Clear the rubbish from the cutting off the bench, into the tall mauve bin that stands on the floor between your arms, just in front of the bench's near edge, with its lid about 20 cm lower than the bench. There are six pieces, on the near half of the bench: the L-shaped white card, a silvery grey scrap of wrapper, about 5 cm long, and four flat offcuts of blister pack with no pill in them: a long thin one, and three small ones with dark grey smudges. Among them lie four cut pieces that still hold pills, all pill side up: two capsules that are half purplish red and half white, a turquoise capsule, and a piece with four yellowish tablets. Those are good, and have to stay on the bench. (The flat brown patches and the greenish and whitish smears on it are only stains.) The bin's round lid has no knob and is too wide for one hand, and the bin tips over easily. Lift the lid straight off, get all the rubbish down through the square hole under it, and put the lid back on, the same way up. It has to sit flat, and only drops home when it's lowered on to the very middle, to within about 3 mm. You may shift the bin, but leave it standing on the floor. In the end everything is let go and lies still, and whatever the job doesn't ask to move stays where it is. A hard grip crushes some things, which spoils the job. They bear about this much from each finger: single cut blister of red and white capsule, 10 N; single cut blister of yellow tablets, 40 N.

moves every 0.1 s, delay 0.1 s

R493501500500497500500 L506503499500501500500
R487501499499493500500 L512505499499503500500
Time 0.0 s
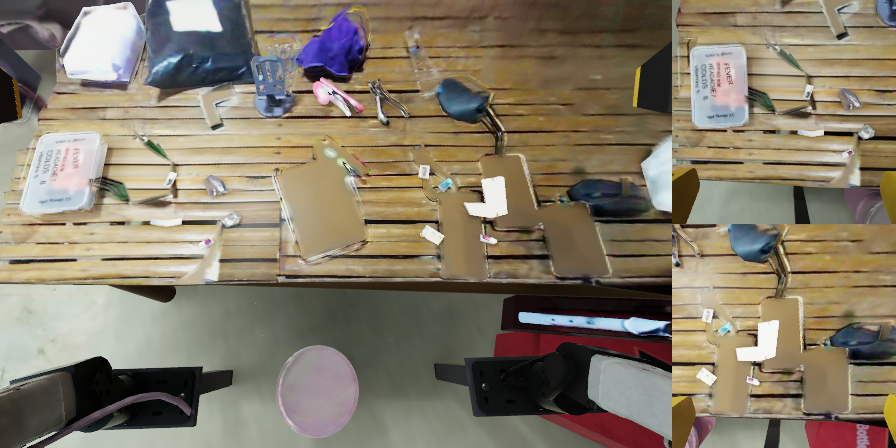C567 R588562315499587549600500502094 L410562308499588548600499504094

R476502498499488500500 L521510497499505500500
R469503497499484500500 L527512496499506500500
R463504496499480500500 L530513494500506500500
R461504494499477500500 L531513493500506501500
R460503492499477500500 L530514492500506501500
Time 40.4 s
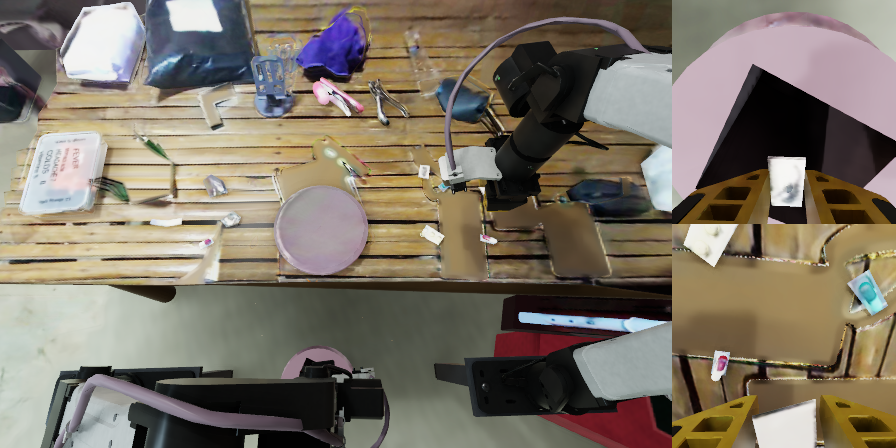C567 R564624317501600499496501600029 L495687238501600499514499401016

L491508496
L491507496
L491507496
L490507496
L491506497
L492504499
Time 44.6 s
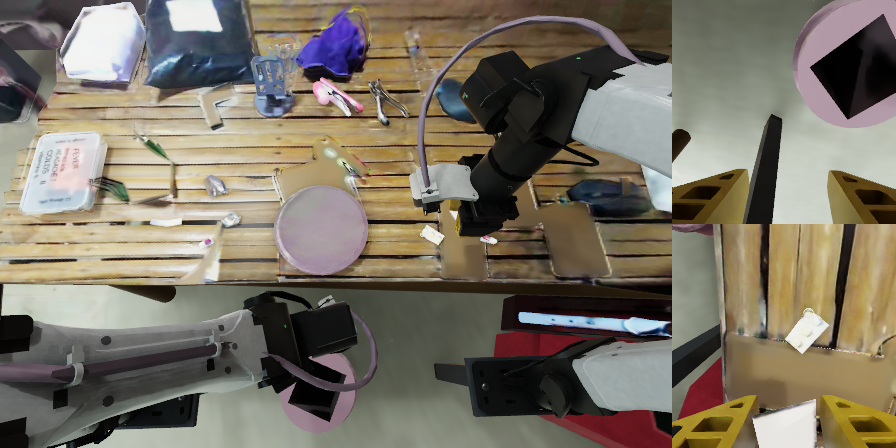C567 R546617302486598488493511599029 L479650256495600498553501415040

R476498466491503508500 L502468522501488495505
R473496462490503509500 L502463525502487495500
R472496461489503509500 L504461528503486493500
R471497460489503510500 L502461529503486494500
R475499463489503509500 L501464527503487494500
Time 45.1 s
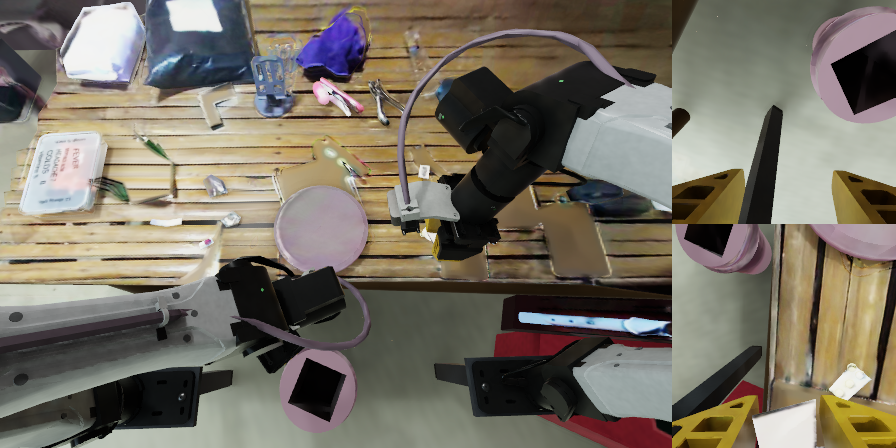C567 R536614291476595481492518598029 L475641262494600497565501424044

R475499463490504509500 L500467528503487494500
R473500463490504509500 L498468530503486495500
R477501467491503508500 L498472527503488495500
R477502466490503508500 L498474529503487495505
R476503464490503509500 L495474530503485495505
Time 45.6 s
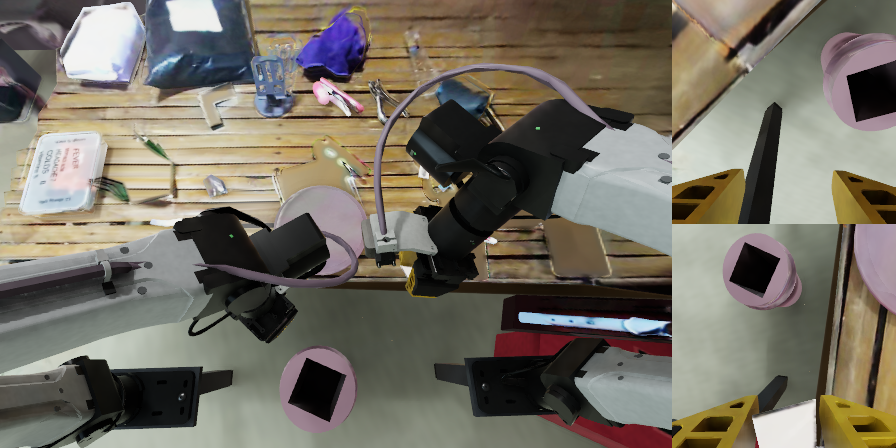C567 R525613278467590473490526596029 L472633271496600496577501436046

R481503469491503507500 L497477527503487495500
R482506468490504507500 L496479528504485495500
R479510467489504508500 L493480530504483496500
R484510469489503506500 L494482527503485496500
R485514468489503505500 L493484529503484497500
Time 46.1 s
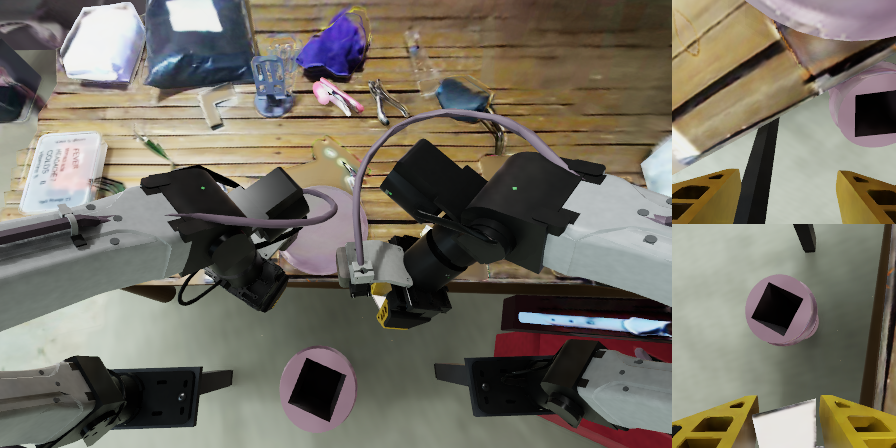C567 R515614268456584467487530594029 L468628280497600497588501452049

R482518468490503506500 L490487532503482497500
R489516472491502504500 L492490527502485498500
R492521472490503502500 L490493528502484498505
R488526474492503503500 L488494532502482499505
R493525476492502501500 L490493529502484498500
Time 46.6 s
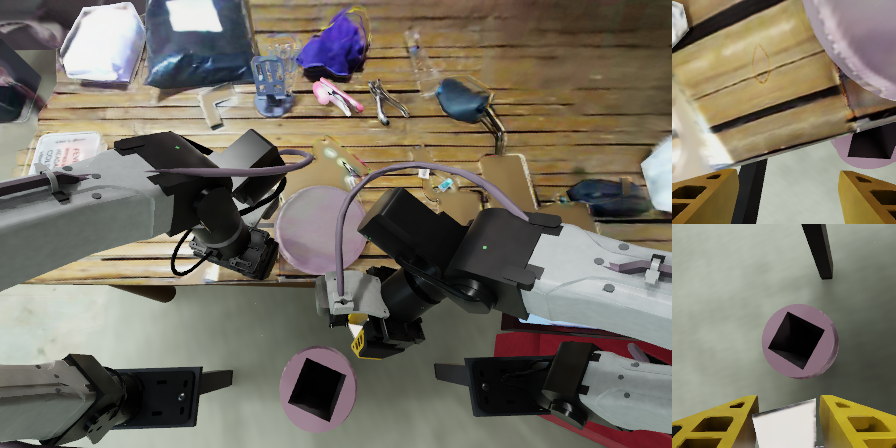C567 R506620259447576464484533593029 L463627290499600497595500470052

R497532475490502498500 L489493532502483498500
R494538476491502499500 L487493536502481498500
R498535478491501498500 L488493532502483498500
R502536478491502496500 L487494533502481499500
R498535480492502498500 L485494537502479499500
